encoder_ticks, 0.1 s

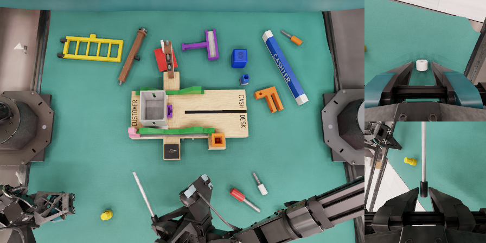R joints 33 30 6 -76 29 161, -239 66 64, 5 78 -62, 43 -58 -69, 14. L joints -56 -8 57 -11 27 32, -224 329 17, -24 -6 -97, -22 98 -1, 34. Camera -130 10 673, 22 0 -98, 0 -100 0
2423,2393,2121,1188,2376,3881,14,1416,1961,2700,1923,2357,2407,34

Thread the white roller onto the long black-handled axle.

2423,2393,2121,1188,2376,3881,0,1418,1962,2702,1923,2357,2409,30
